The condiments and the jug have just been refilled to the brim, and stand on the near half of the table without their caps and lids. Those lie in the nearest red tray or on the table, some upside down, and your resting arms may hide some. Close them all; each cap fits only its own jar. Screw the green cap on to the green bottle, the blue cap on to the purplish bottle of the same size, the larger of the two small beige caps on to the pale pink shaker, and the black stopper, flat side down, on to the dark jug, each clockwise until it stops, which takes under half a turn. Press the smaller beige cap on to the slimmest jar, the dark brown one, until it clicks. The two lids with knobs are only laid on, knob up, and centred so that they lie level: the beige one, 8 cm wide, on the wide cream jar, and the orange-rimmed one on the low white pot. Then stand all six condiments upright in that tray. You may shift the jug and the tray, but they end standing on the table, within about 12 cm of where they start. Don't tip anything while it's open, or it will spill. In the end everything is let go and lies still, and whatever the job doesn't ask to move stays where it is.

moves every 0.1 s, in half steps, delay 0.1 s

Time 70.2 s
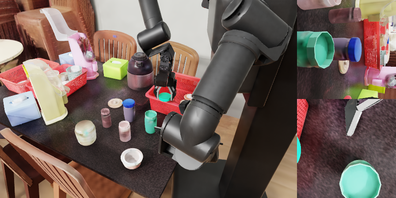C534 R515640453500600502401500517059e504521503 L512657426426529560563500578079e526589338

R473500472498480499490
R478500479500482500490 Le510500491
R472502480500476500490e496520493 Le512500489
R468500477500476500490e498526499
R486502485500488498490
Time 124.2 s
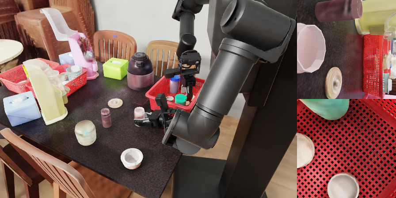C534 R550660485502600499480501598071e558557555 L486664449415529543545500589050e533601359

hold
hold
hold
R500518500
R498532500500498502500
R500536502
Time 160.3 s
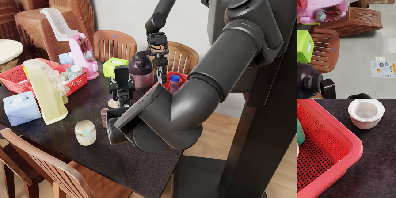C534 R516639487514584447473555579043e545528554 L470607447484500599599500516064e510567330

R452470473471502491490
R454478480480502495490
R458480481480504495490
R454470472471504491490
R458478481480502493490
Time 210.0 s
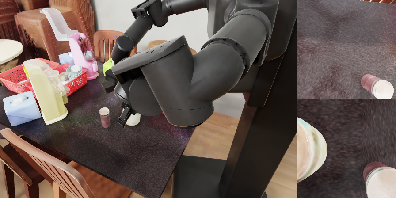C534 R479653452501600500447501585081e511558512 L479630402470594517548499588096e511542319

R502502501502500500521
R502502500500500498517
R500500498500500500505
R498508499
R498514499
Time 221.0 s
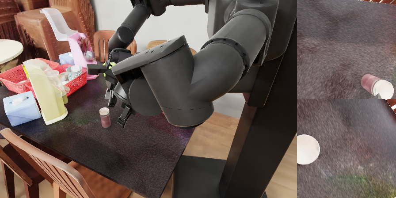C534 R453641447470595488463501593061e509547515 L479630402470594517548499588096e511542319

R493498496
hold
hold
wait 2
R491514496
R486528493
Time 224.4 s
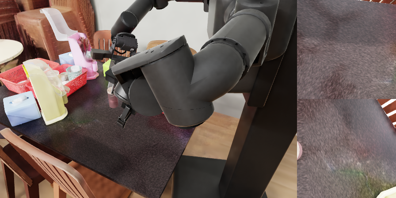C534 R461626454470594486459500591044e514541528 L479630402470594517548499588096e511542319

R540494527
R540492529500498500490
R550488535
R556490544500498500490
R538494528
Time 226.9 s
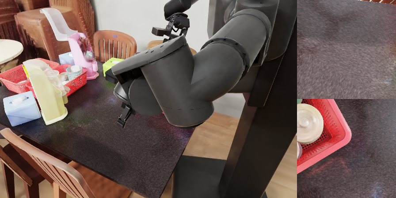C534 R522619497471594482449500586044e585534561 L479630402470594517548499588096e511542319

R526520512
R514532507500498500490
R517534502
R512528505
R509522504
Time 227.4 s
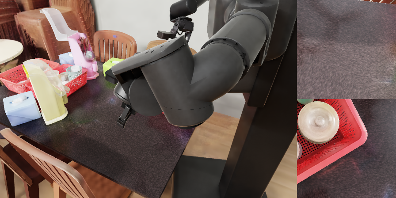C534 R526625499471594482448500585044e593535560 L479630402470594517548499588096e511542319

R507518504500500498490
R507514502
R505512503
R504512501
R504512501500498500490
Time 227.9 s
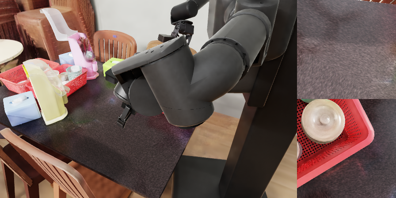C534 R527628500472594482448501585044e593535560 L479630402470594517548499588096e511542319

R504512501
R504508501
R502504500
hold
hold
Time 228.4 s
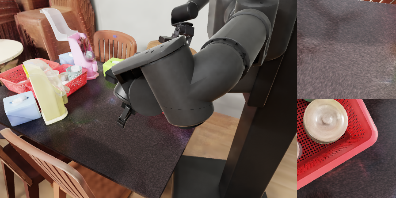C534 R528630500472594482447501585044e592535560 L479630402470594517548499588096e511542319

hold
R500522500
R500546500
R506558499
R508554498
R506546501
R504530501
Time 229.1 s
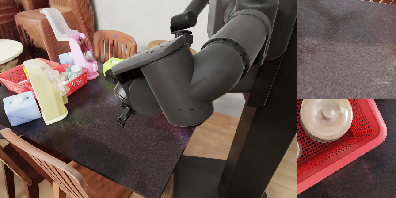C534 R527642500472594482447501585044e586537561 L479630402470594517548499588096e511542319

R504524501
R502522500
R502522500
R502518500
R502510501
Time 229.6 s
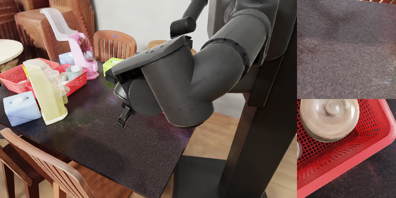C534 R528647500472594482447501585044e581539561 L479630402470594517548499588096e511542319

R502508501
R500510500
R500514500
R500514500
R500508500
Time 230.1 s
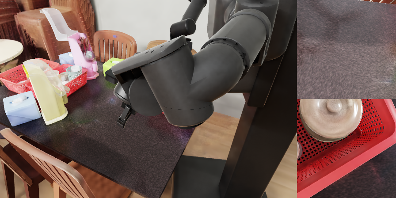C534 R528650500472594482447501585044e580539561 L479630402470594517548499588096e511542319

R500502500500500500514
R500502502500500500512
R500502502500500500509
hold
hold
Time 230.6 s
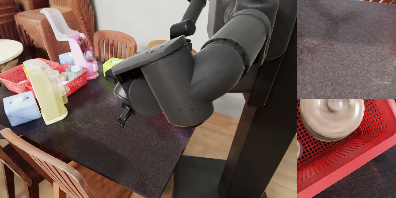C534 R528650500472594482447501585054e581539561 L479630402470594517548499588096e511542319

hold
R505476503
R510452506
R500420502
R494400499
R487434499
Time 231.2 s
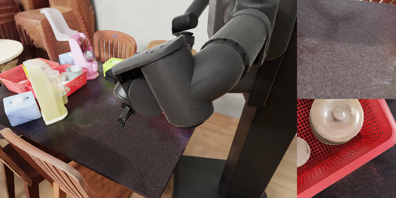C534 R531637501474595481447502585054e589536560 L479630402470594517548499588096e511542319

R486476501
R498496500
hold
hold
hold
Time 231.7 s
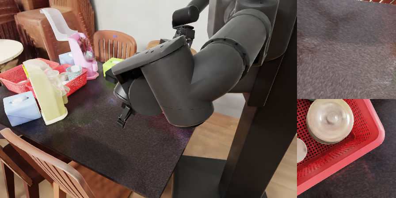C534 R529634501472594482447501585054e593535560 L479630402470594517548499588096e511542319

hold
hold
hold
hold
hold
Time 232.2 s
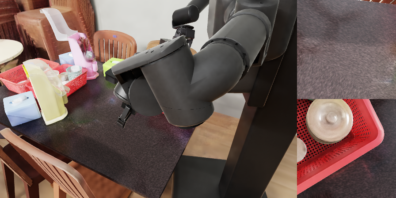C534 R529633501472594482447501585054e593535560 L479630402470594517548499588096e511542319

hold
hold
hold
hold
hold
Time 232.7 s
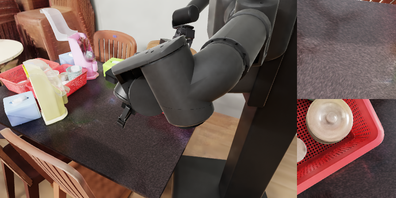C534 R529633501472594482447501585054e593535560 L479630402470594517548499588096e511542319

done
